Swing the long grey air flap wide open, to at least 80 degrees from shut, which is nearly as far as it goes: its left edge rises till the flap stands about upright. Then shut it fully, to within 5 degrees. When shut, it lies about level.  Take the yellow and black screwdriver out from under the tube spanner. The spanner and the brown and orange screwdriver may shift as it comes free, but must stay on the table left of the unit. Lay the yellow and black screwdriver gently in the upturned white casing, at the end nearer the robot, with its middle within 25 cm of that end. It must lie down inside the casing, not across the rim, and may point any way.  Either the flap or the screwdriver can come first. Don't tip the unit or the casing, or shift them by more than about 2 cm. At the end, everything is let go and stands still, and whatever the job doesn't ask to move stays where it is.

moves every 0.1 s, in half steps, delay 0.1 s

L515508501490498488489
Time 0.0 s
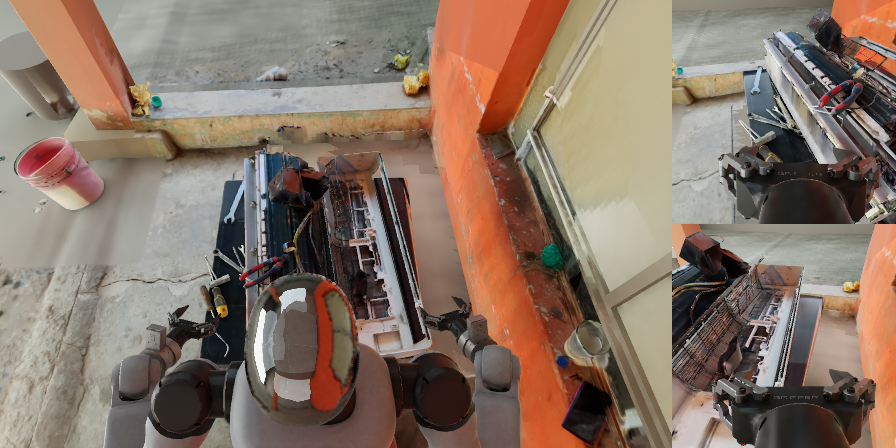C558 R573781360475558578595500530102e573739214 L405783354521559578597497476102e408732207

L526518503481496476489
L531518507478498473481e432496531
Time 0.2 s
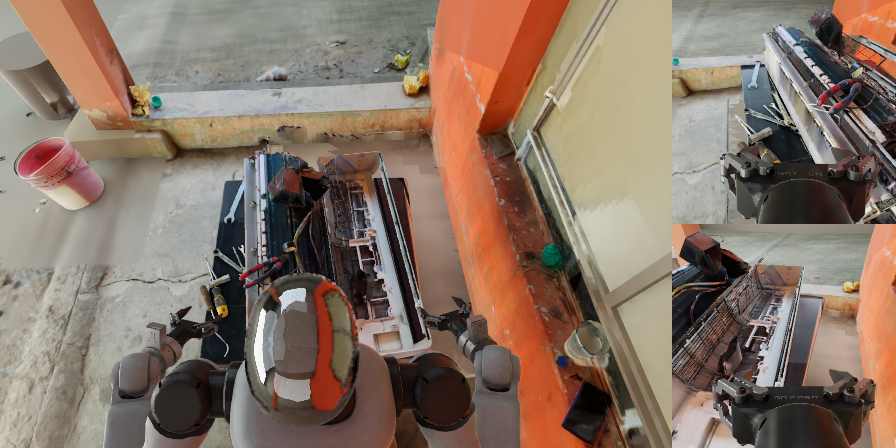C558 R573781360475558578595500530102e573739214 L408785354525562574597487478093e404733209

L530520505478498473487e384444533
L530526500475498474481
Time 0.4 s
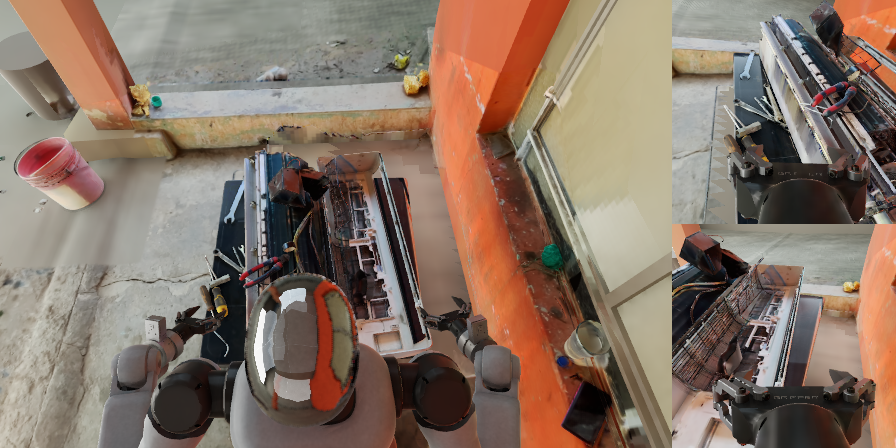C558 R573781360475558578595500530102e573739214 L412785355532564570595475480083e395730213

L529530496473496473487
L529528498475496474481e406444553
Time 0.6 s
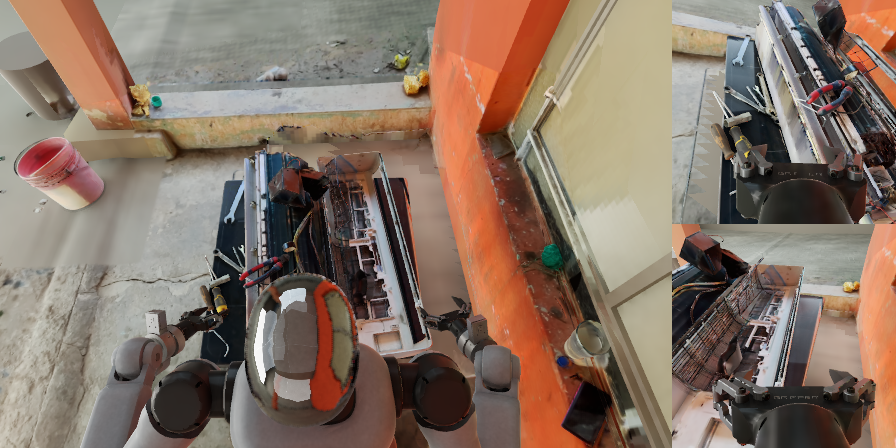C558 R573781360475558578595500530102e573739214 L415788355538567564592463485072e384724217

L528528499475498474487e418452558
L528528499476498472481
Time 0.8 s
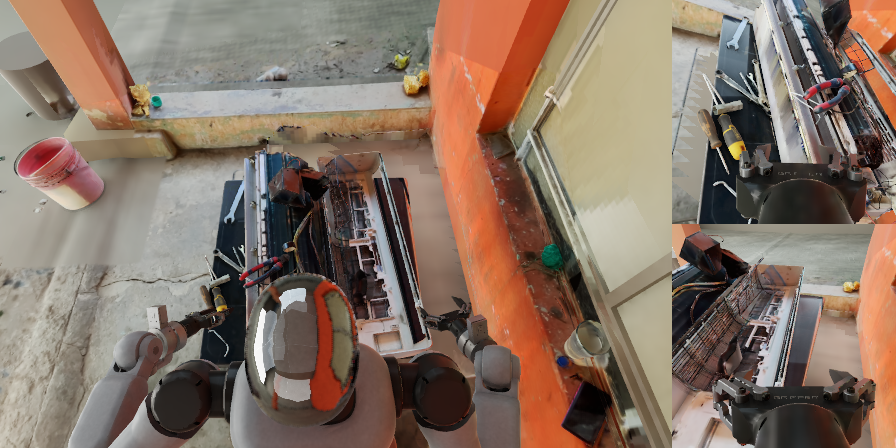C558 R573781360475558578595500530102e573739214 L419790355544568559587453489062e376719223

L525528501476496472487
L523526502477496475482e447472559
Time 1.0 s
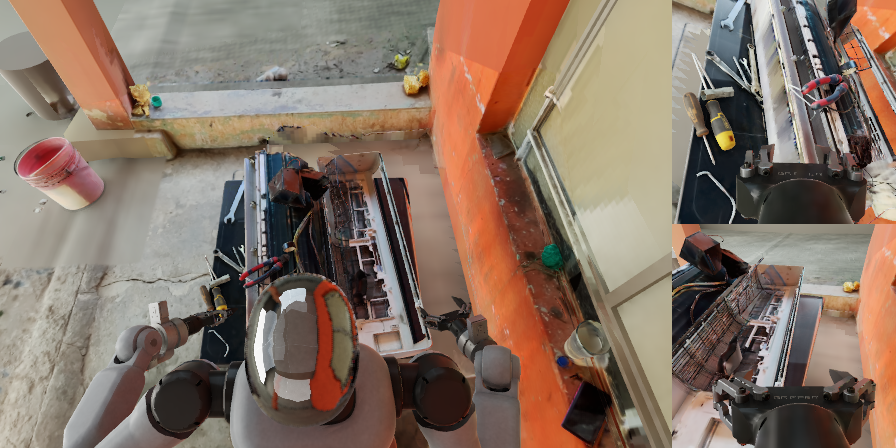C558 R573781360475558578595500530102e573739214 L423792355551567554582443495051e370717228

L518522502481498481487e450466556
L513520498484498486492
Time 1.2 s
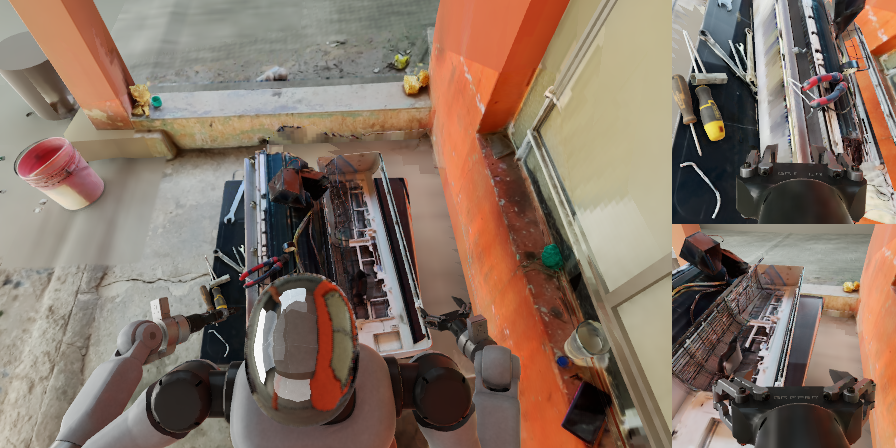C558 R573781360475558578595500530102e573739214 L425794356556566550577436499041e365715234

L507514498490498492500
L506510500494500494489e470464536
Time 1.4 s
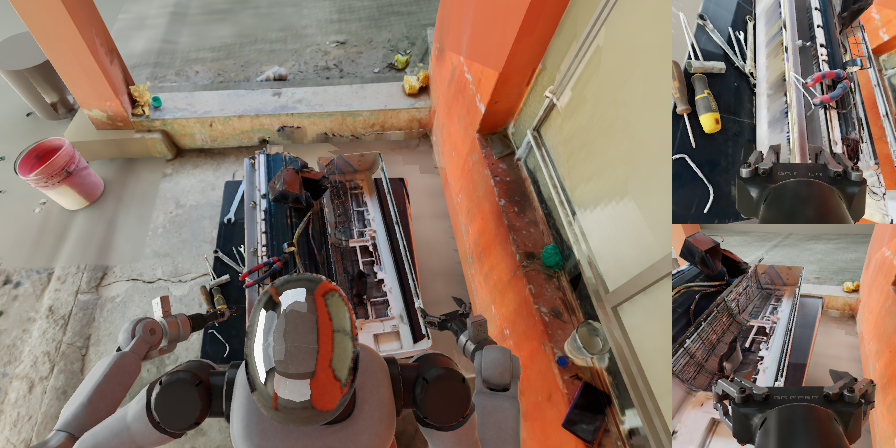C558 R573781360475558578595500530102e573739214 L426795356557566548575434502039e362712237

L509508499493500491489e465450545
L508512496490500492492
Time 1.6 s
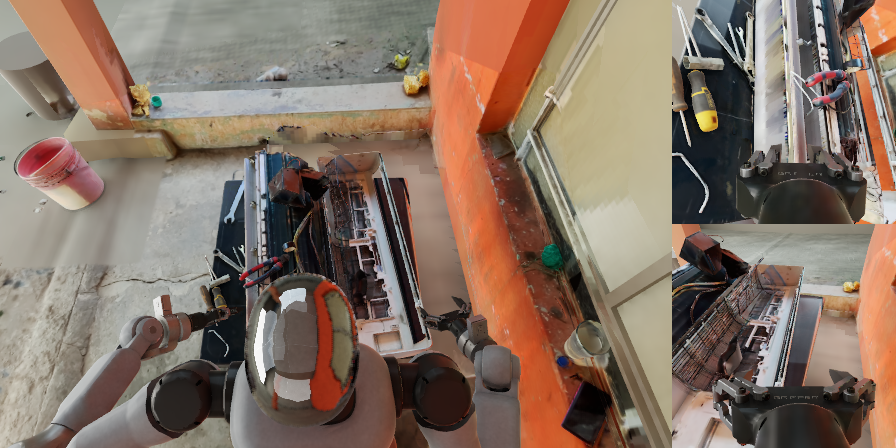C558 R573781360475558578595500530102e573739214 L427795356560565546573431503031e360709241

L506510500493498491500
L508508501493498491500e476466542
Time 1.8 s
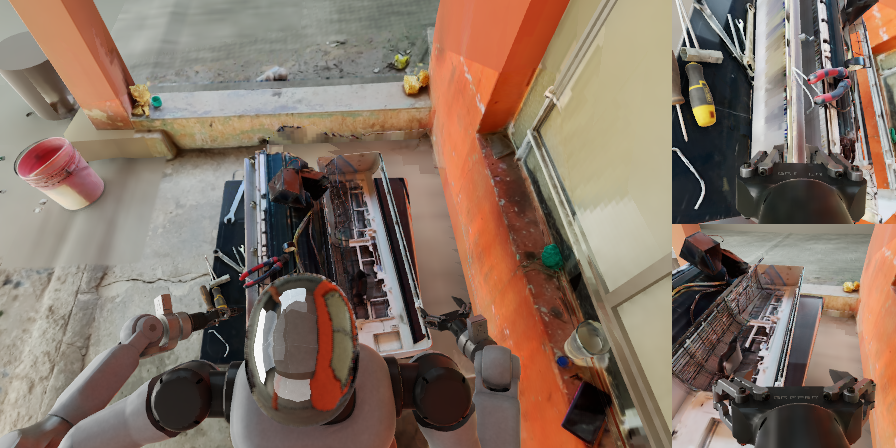C558 R573781360475558578595500530102e573739214 L428796356562565545570429506029e357706245

L508508501493498491500e471454551
L503508497495500496500
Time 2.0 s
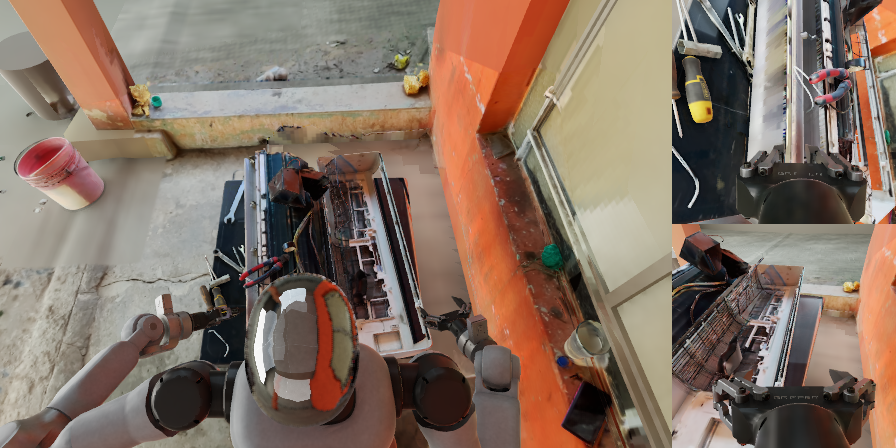C558 R573781360475558578595500530102e573739214 L429796356564564544568427508029e355704248

L499506497
Le497490509
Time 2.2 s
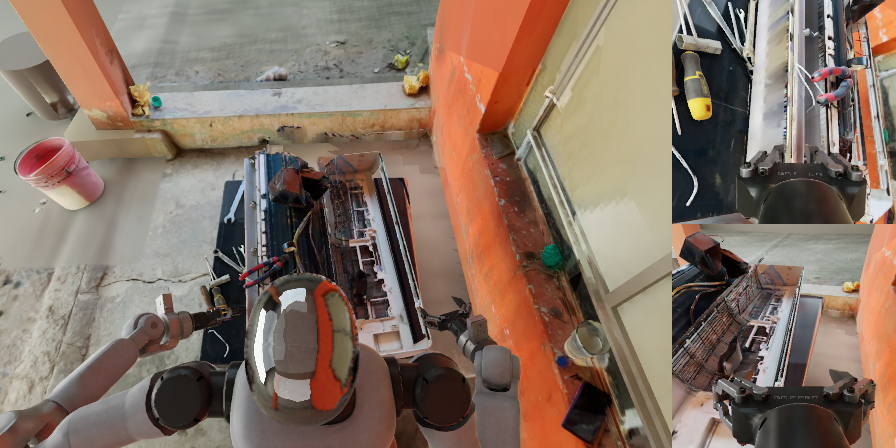C558 R573781360475558578595500530102e573739214 L429797356564564543567427509029e354702250

Le497490509
hold
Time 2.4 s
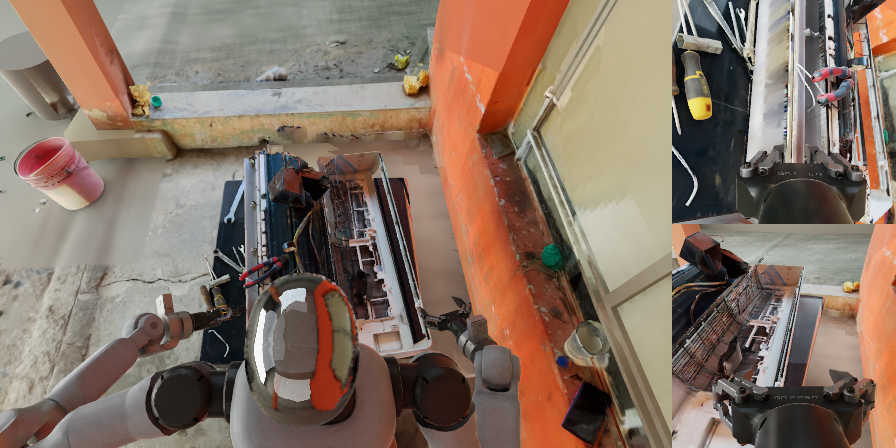C558 R573781360475558578595500530102e573739214 L429797356564564543567427509029e354701251

hold
hold
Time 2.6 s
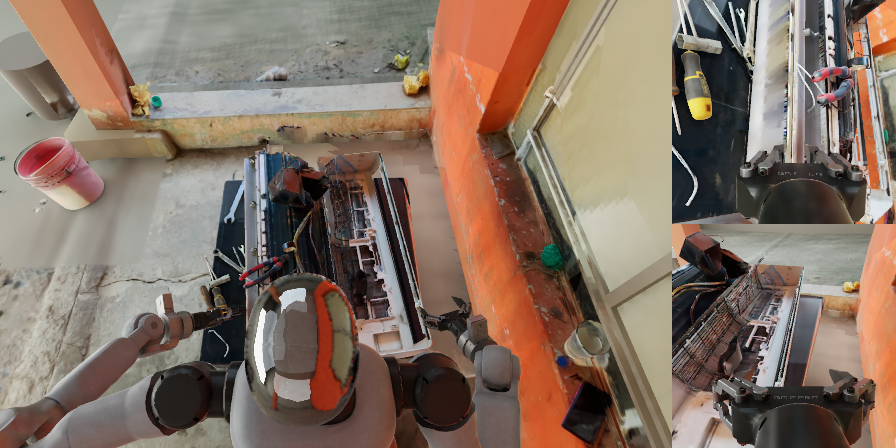C558 R573781360475558578595500530102e573739214 L429797356564564543567427509029e354701251

hold
L503504499
L508506501
L511506500e490480528
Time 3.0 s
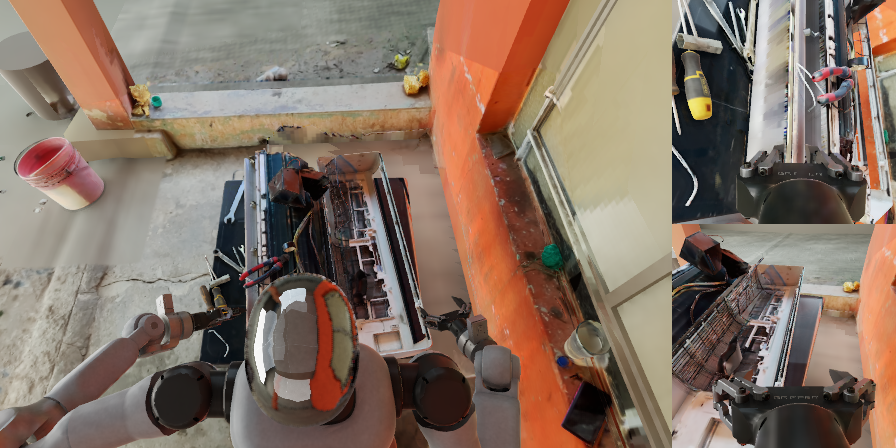C558 R573781360475558578595500530102e573739214 L430798356564564543567427509029e353700252

L508502501e490478528
L509504499
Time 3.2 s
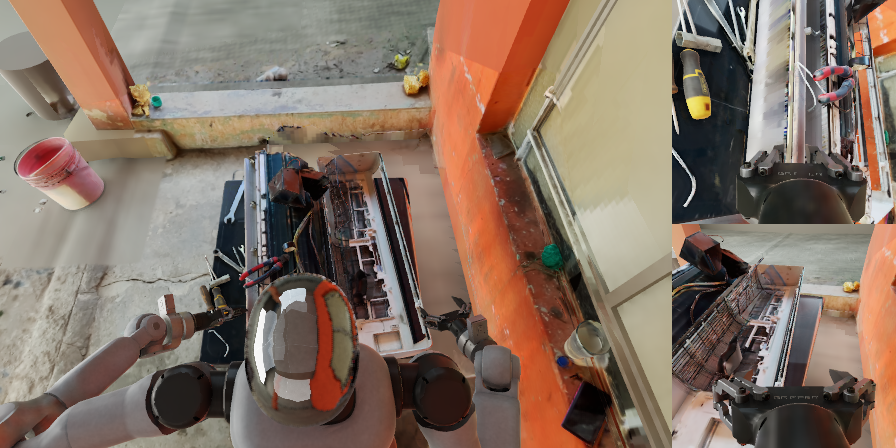C558 R573781360475558578595500530102e573739214 L430798356564564543567427509029e353698254

L511504500
L513506500
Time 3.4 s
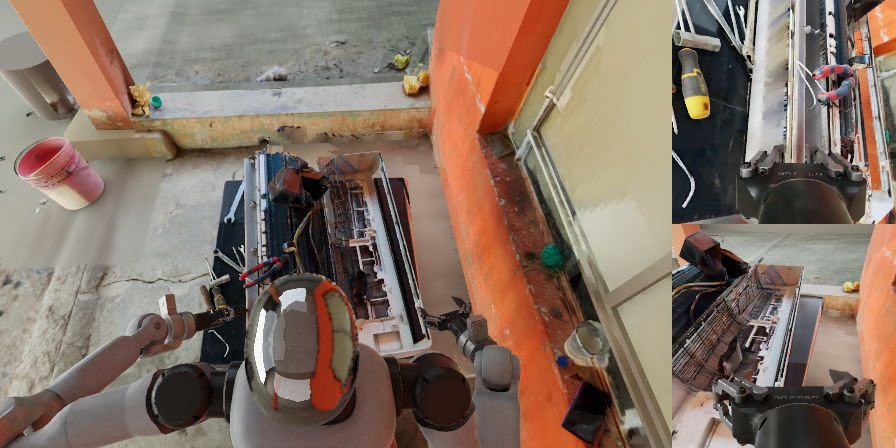C558 R573781360475558578595500530102e573739214 L431799356564564543567427509029e352698256

L510502502
L508502501
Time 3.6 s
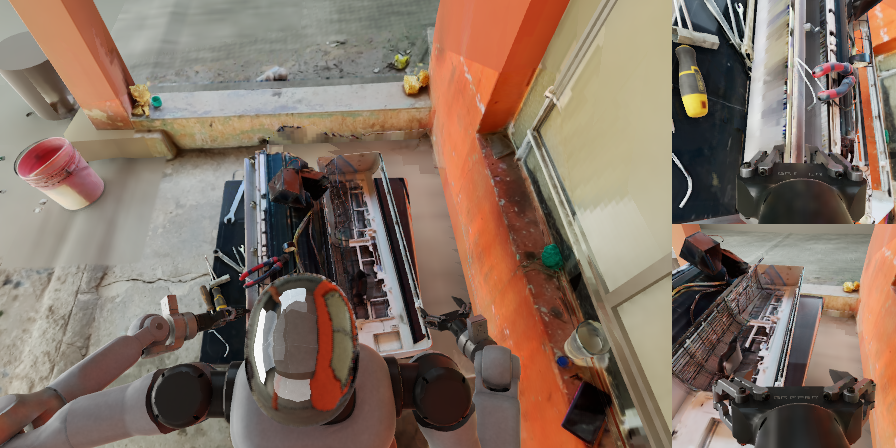C558 R573781360475558578595500530102e573739214 L432799356564564543567427509029e352697257

L511502500e494488523
L513502500e493486525
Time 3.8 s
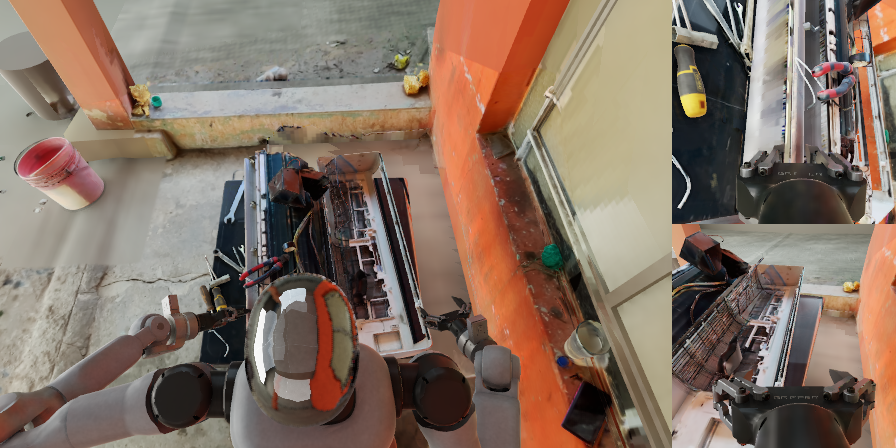C558 R573781360475558578595500530102e573739214 L433800356564564543567427509029e351696259

L515500501
L515500501
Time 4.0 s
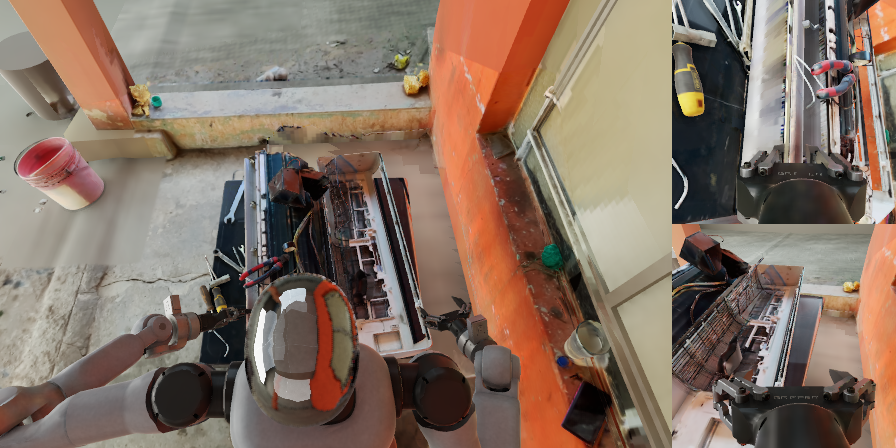C558 R573781360475558578595500530102e573739214 L434800357564564543567427509029e351695261

L511502500
L509498499
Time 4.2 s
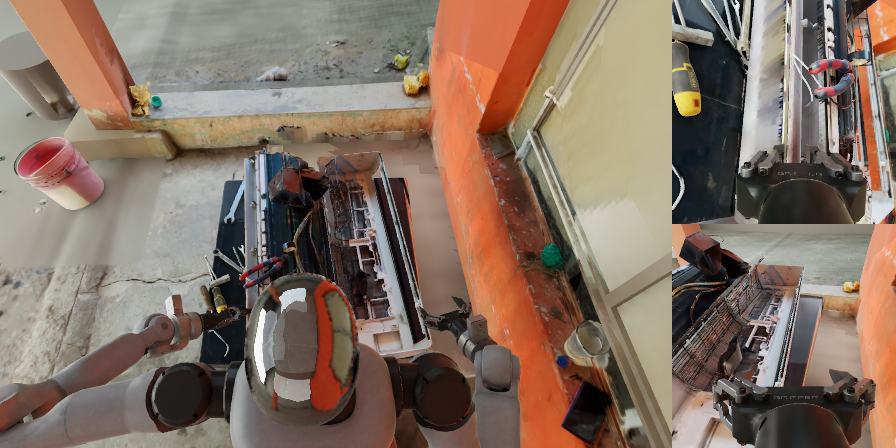C558 R573781360475558578595500530102e573739214 L435800356564564543567427509029e351695262

L508494501
L506490502
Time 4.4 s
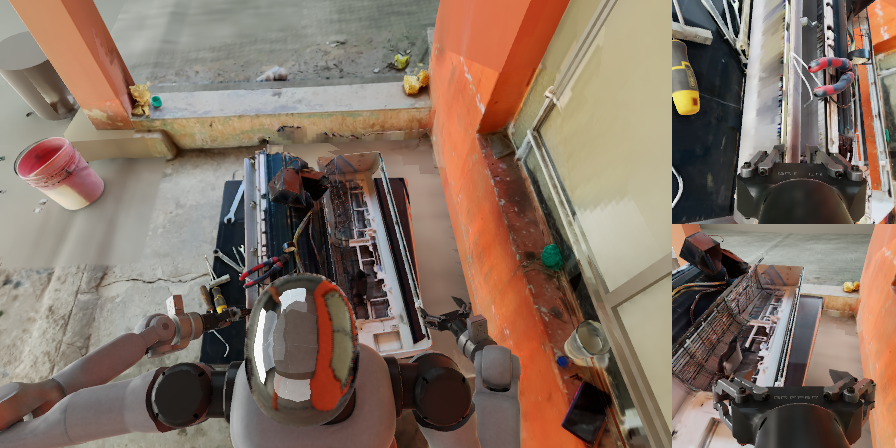C558 R573781360475558578595500530102e573739214 L436800356564564543567427509029e351695262

L501486503
L499488502
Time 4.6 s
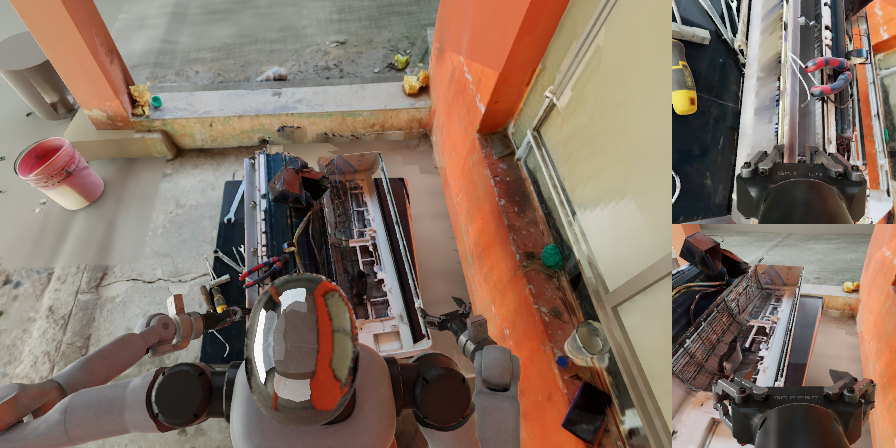C558 R573781360475558578595500530102e573739214 L436798356564564543567427509029e351696261

L502488501500500500494
L504488501500502500494
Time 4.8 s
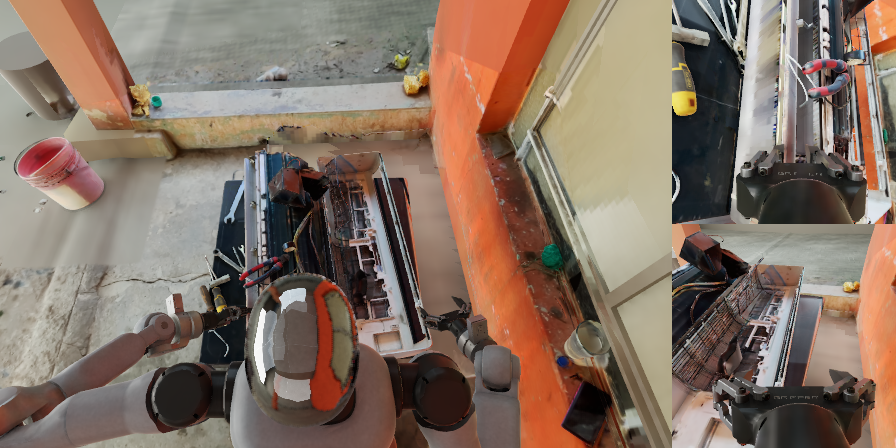C558 R573781360475558578595500530102e573739214 L435798356564564543568427509028e351696260

L506486502500502500495
L510486502
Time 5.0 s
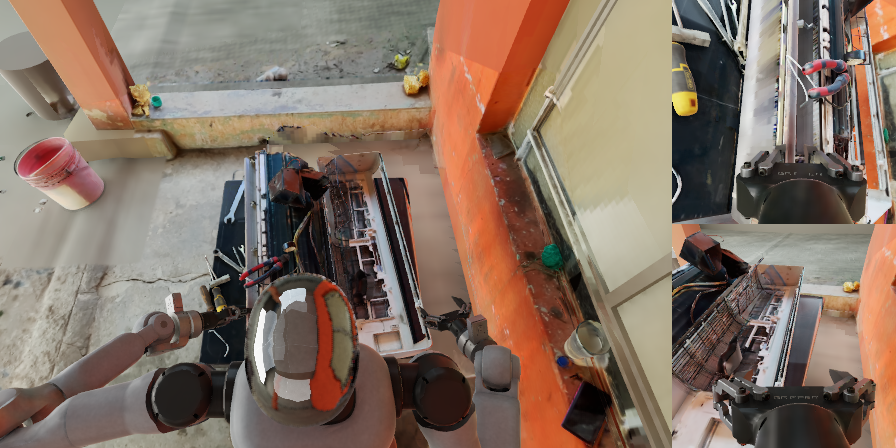C558 R573781360475558578595500530102e573739214 L435797356564565542568427509024e351696259

L512486502
L512486502
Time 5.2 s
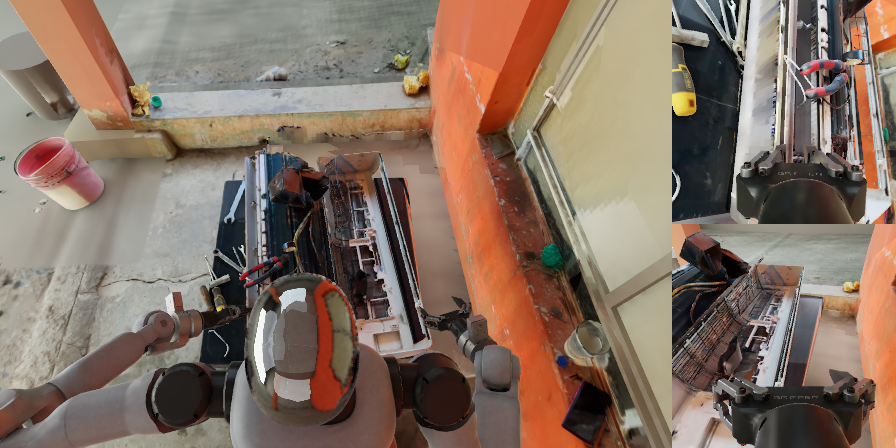C558 R573781360475558578595500530102e573739214 L436796356563565542568427509024e351696258

L514486503e497490508
L514488503e497490509
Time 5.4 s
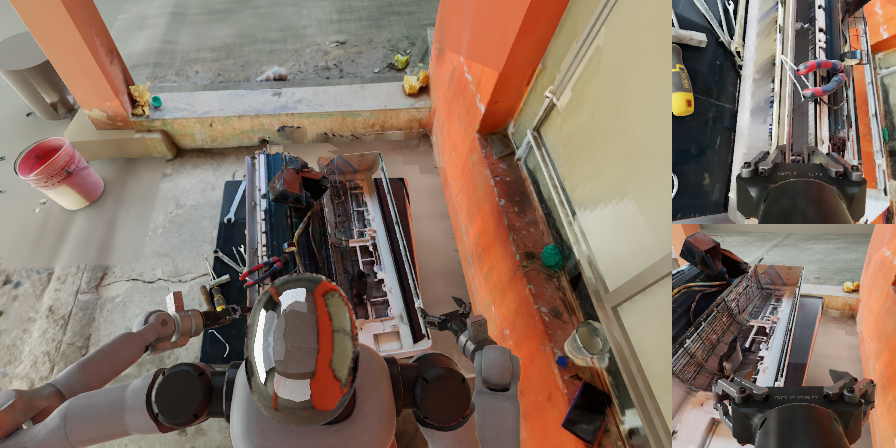C558 R573781360475558578595500530102e573739214 L437795357563565542568427509024e351695259

L512492502
L508494501
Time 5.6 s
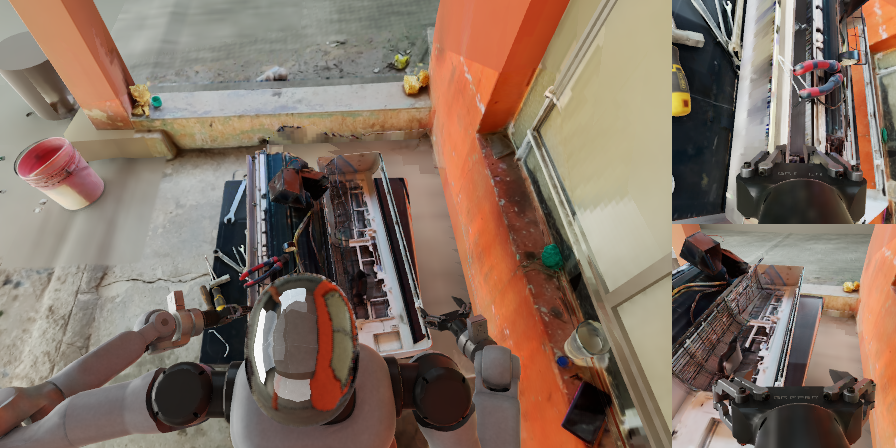C558 R573781360475558578595500530102e573739214 L437795357563565542568427509024e351695259

L506494500
L506494500
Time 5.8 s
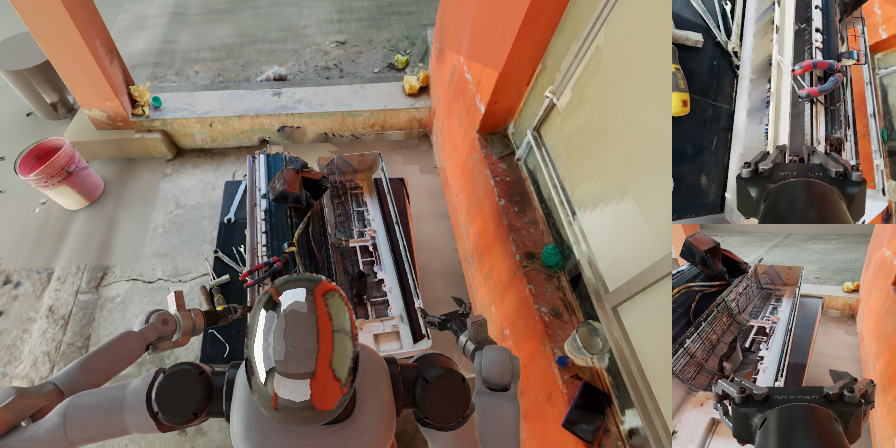C558 R573781360475558578595500530102e573739214 L437795357563565542568427509024e351695259

L506494500
L506496500
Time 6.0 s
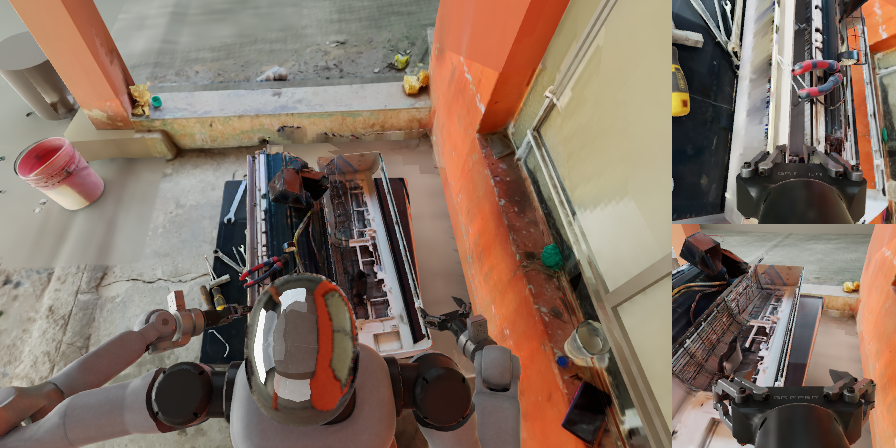C558 R573781360475558578595500530102e573739214 L437795357563565542568427509024e351695259

L506496500
L504496501
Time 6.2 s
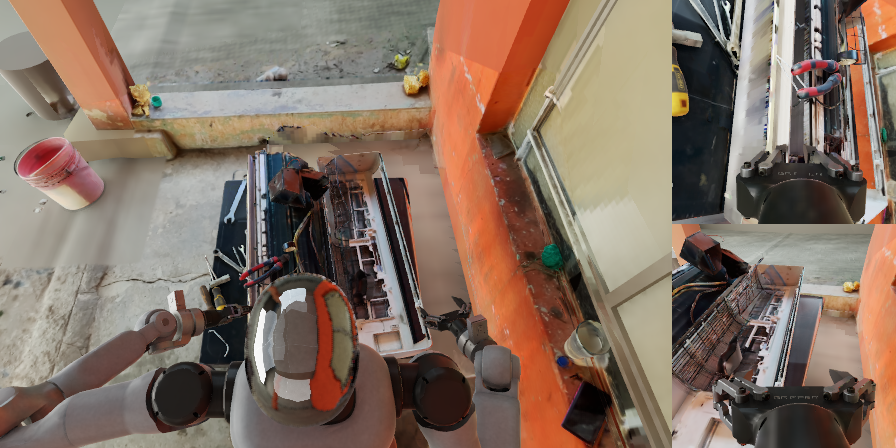C558 R573781360475558578595500530102e573739214 L438795357564565542568427509024e351695259

hold
hold
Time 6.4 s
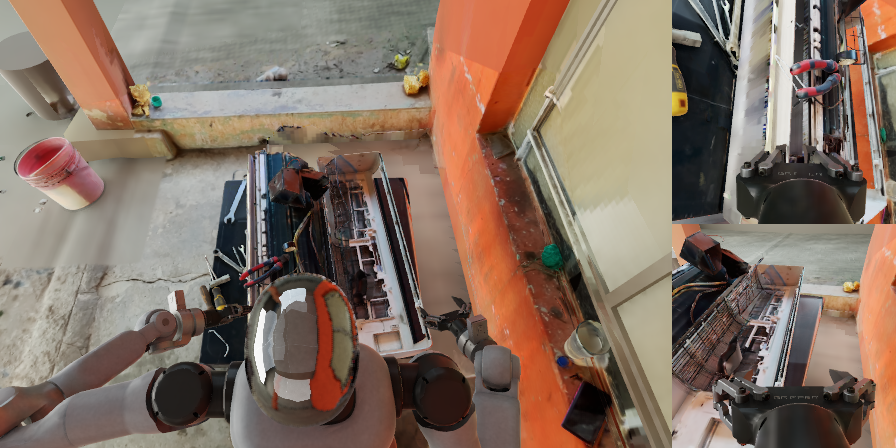C558 R573781360475558578595500530102e573739214 L438794357564564542568427509024e351695260

hold
L496506499
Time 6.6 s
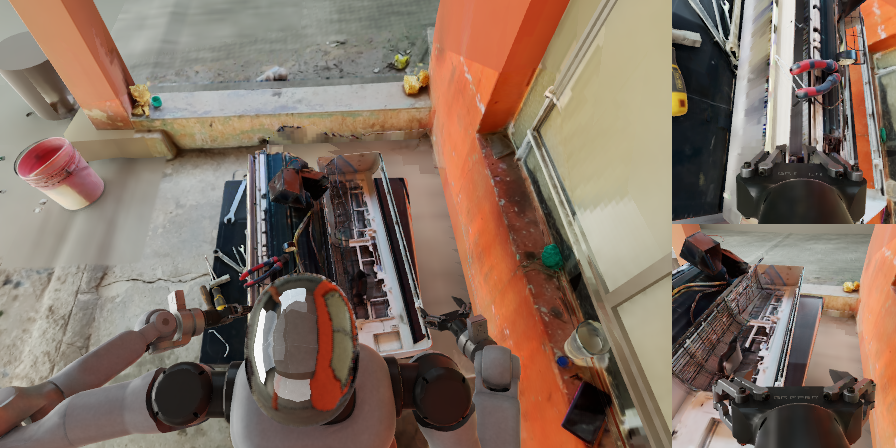C558 R573781360475558578595500530102e573739214 L438794357564564542568427509024e351695260

L492512499
L490518498
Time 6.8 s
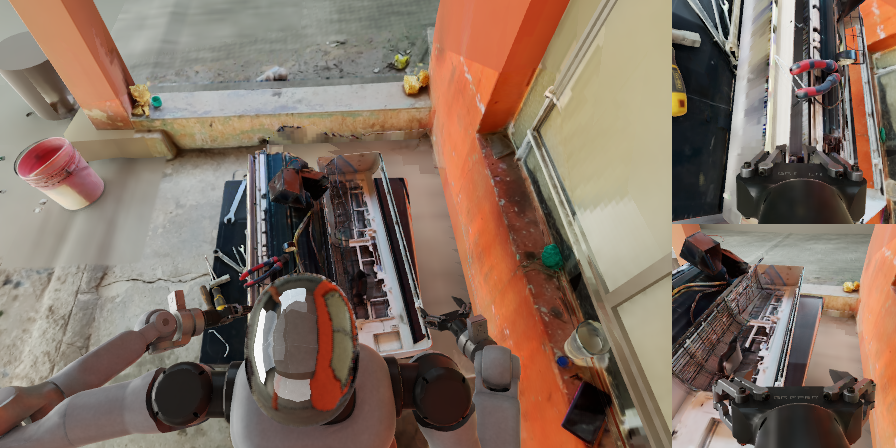C558 R573781360475558578595500530102e573739214 L438795357564564542567426508024e351695260

L488524498
L486528497
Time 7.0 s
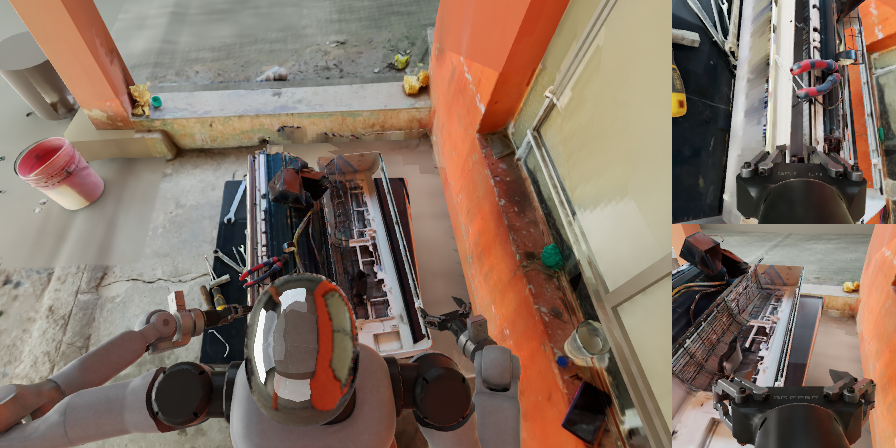C558 R573781360475558578595500530102e573739214 L438796357565563542567426508023e351694262

L484528496
L482524496
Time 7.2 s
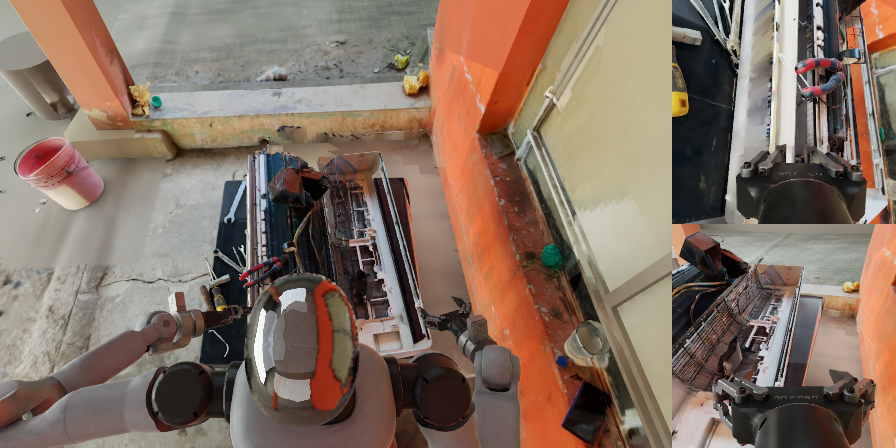C558 R573781360475558578595500530102e573739214 L437798357565563542567426508023e350694263

L480522497
L478518496
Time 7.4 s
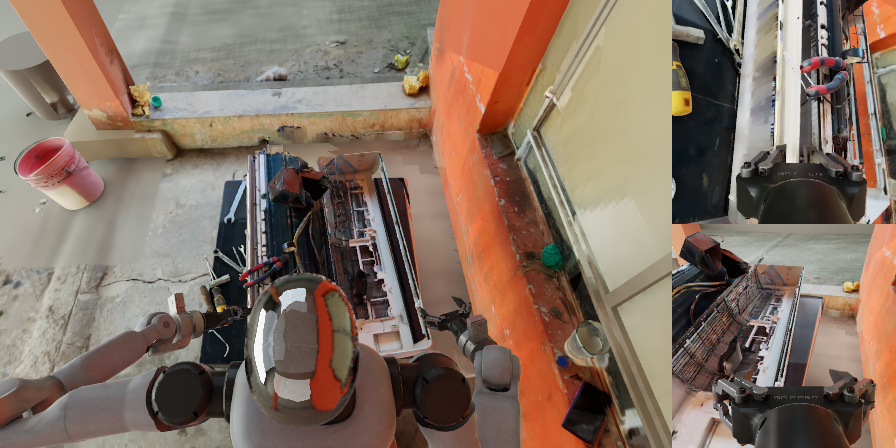C558 R573781360475558578595500530102e573739214 L436799357565563542567426508023e350694264

L478516496
L482514496
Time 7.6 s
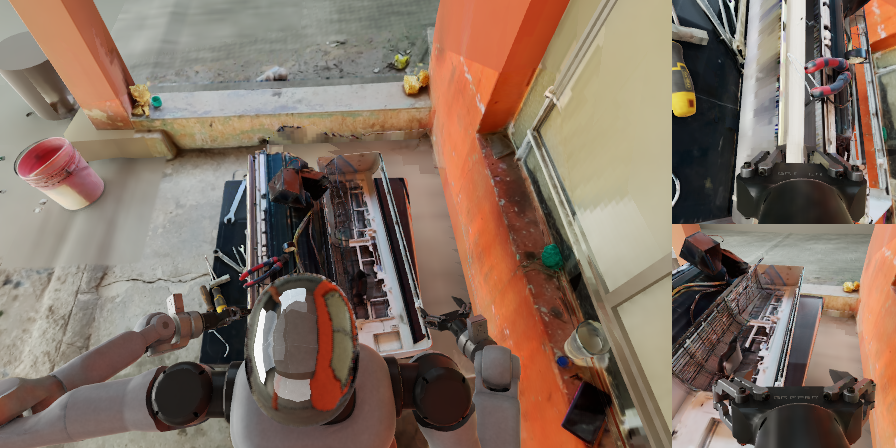C558 R573781360475558578595500530102e573739214 L436799357565563542567426508023e350694264

L480514497
L476514496
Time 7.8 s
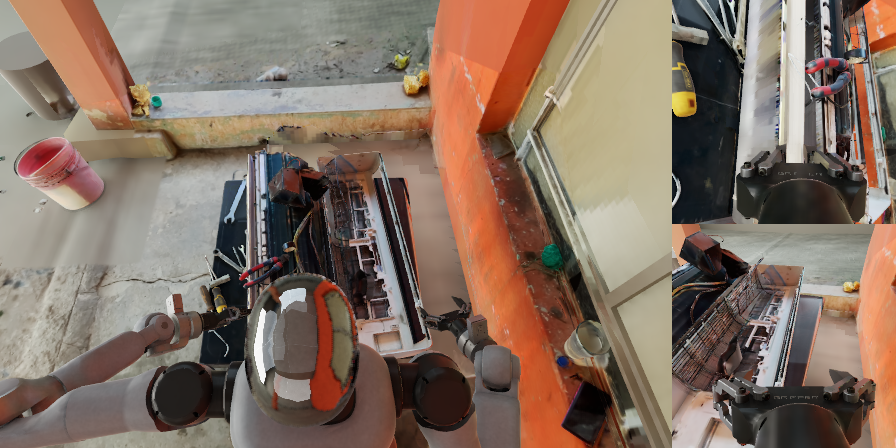C558 R573781360475558578595500530102e573739214 L435799357565563542566426508023e350694263

L478514496
L478514496
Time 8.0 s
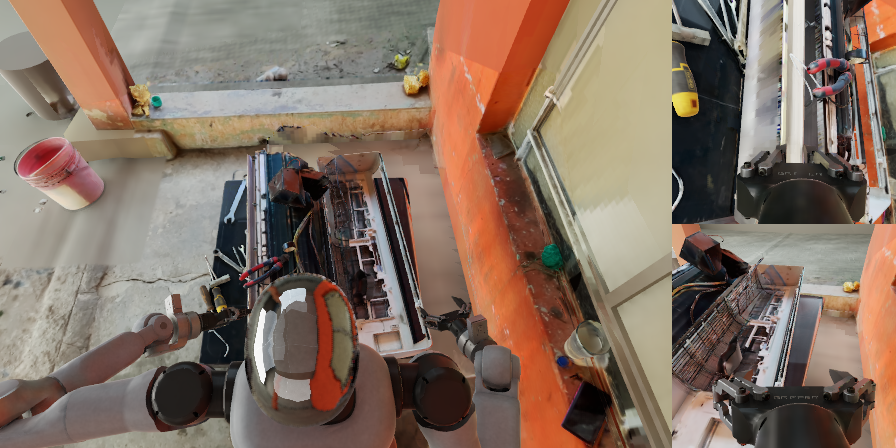C558 R573781360475558578595500530102e573739214 L434799356565563542566426508023e350694263

L476514496
L476514496
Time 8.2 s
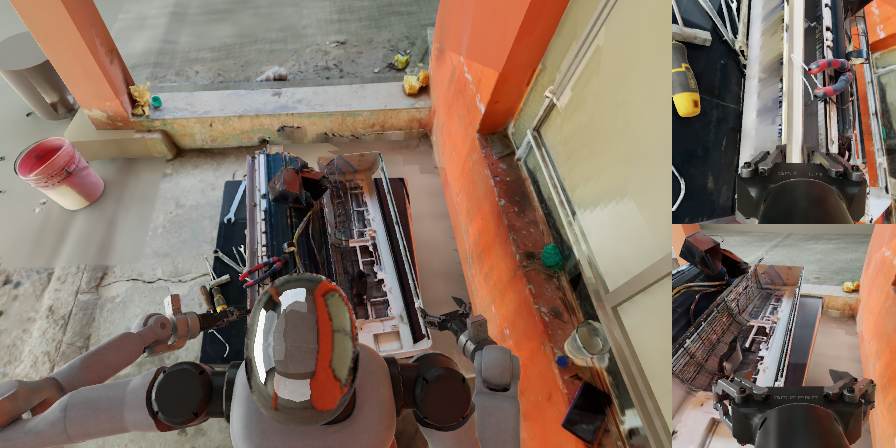C558 R573781360475558578595500530102e573739214 L434799356566563542566426507023e350694262

L480514497
L484512498
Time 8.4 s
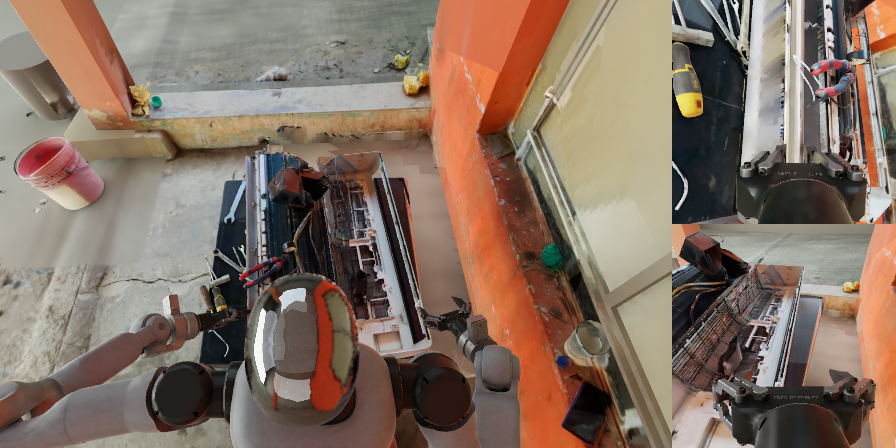C558 R573781360475558578595500530102e573739214 L433800356565563542566426508023e351694262

L485512499
L485512499
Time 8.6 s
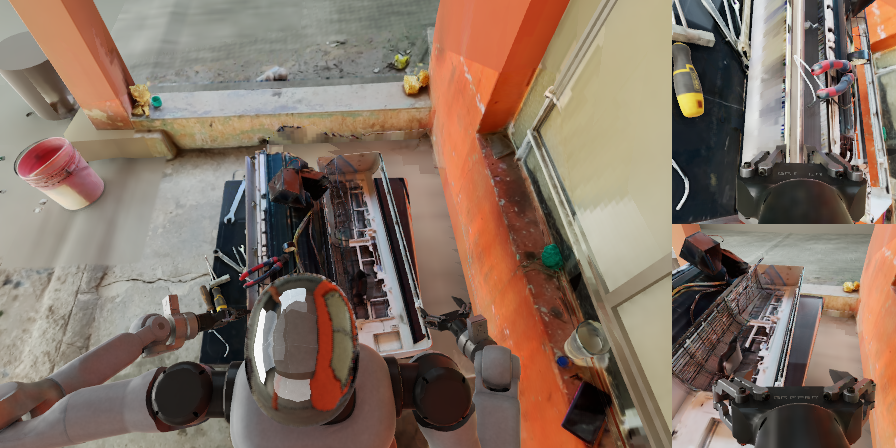C558 R573781360475558578595500530102e573739214 L433800356565563542567426508023e351694262

L488510498
L492508499
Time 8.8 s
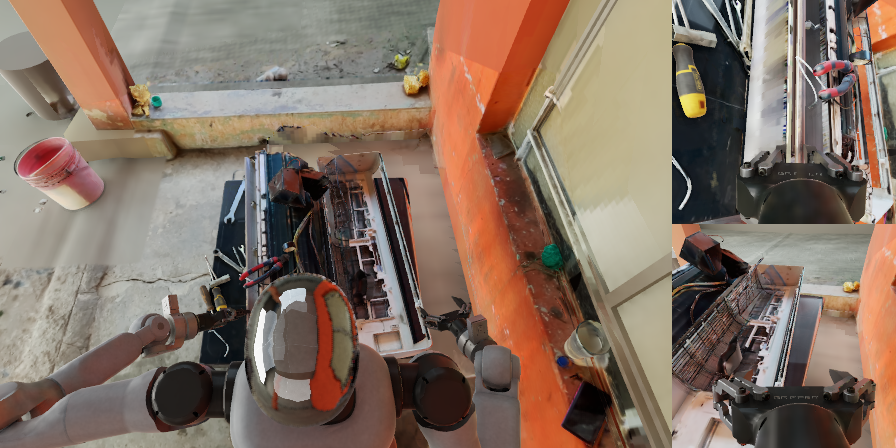C558 R573781360475558578595500530102e573739214 L432801356564564542567427508023e351694262

L496504499
hold
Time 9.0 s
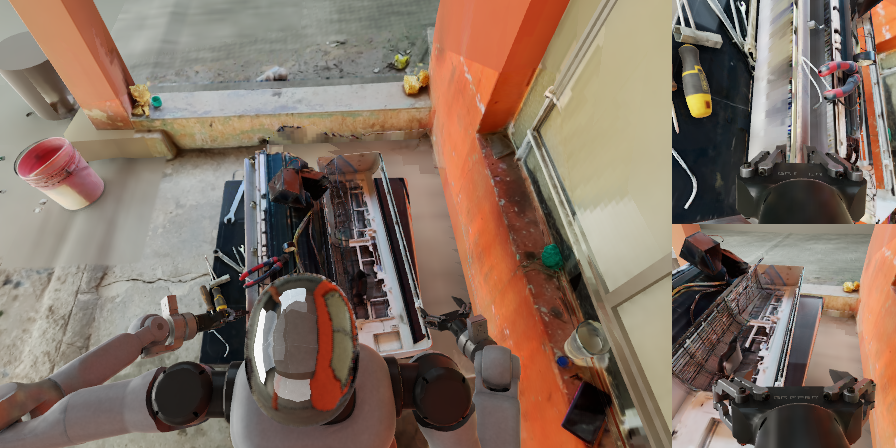C558 R573781360475558578595500530102e573739214 L431801356564564542568427509023e351694262

hold
hold
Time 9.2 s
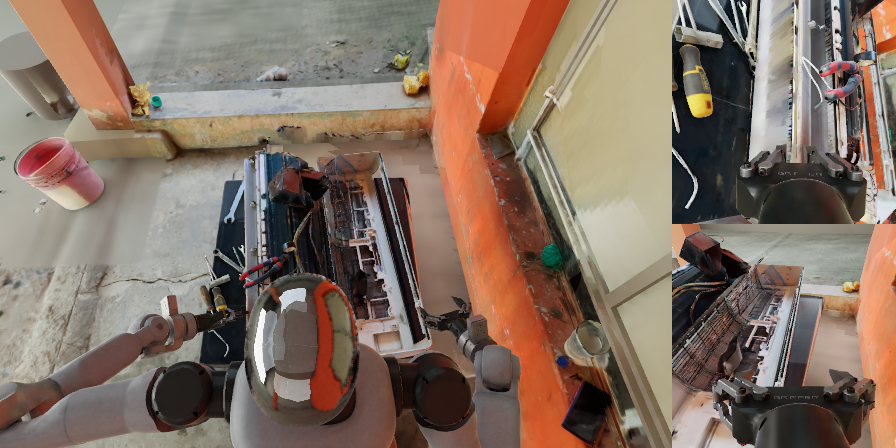C558 R573781360475558578595500530102e573739214 L431801356564564542568427509023e351694262

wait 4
L504502499
L504506499
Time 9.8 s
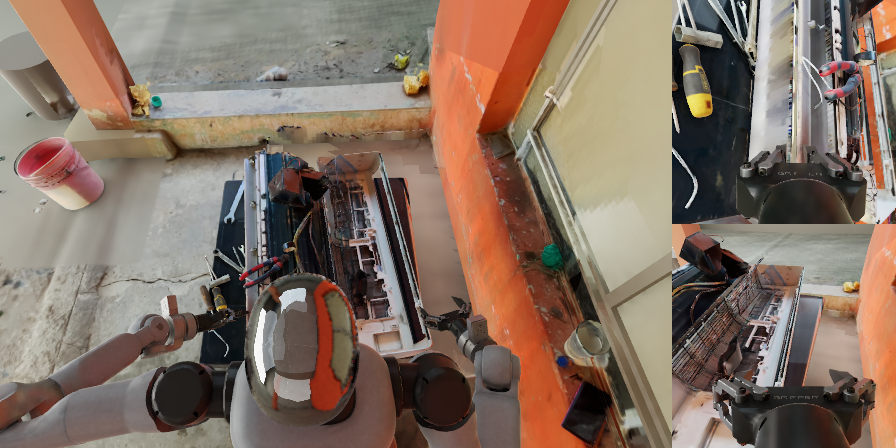C558 R573781360475558578595500530102e573739214 L431801356564564543568427509023e351694262

L504508499
L504508499
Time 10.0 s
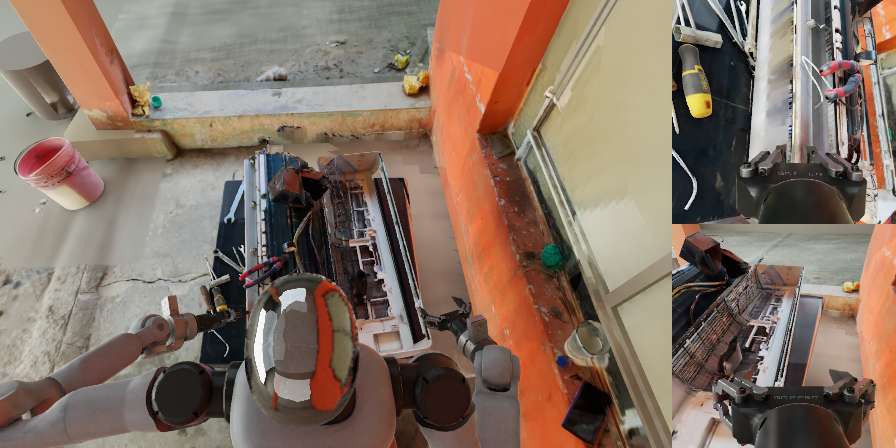C558 R573781360475558578595500530102e573739214 L431802356564564543568427509023e350694263

L503510499
L503510497
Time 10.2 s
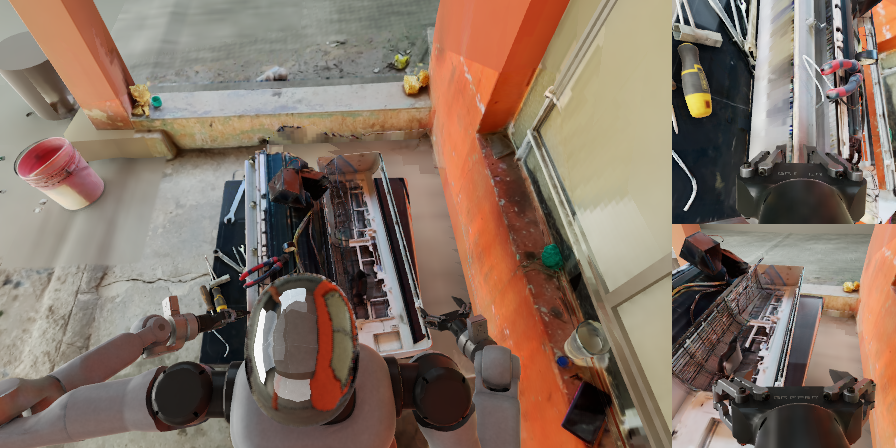C558 R573781360475558578595500530102e573739214 L432803356564564543568427508023e350694264

L503510497
L500500500
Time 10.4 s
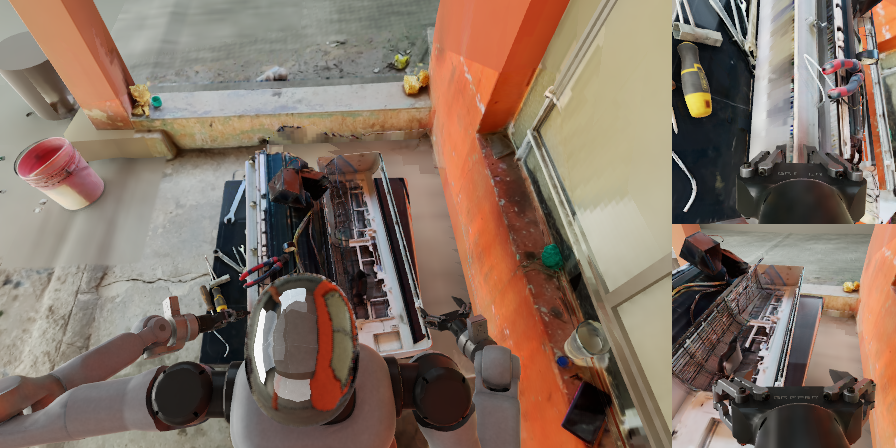C558 R573781360475558578595500530102e573739214 L432803356564563543567426508023e350694265

L500500500
hold
